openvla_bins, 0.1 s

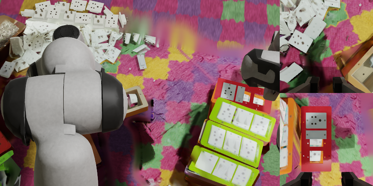R 405 -48 1289, 0 42 91, 26 -88 40, 39. L -204 -41 1344, -3 41 91, 87 46 -17, 18. Camera 1318, 0 -42 -91

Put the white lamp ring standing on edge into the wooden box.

128 128 128 128 128 128 130 111 120 132 128 117 105 63
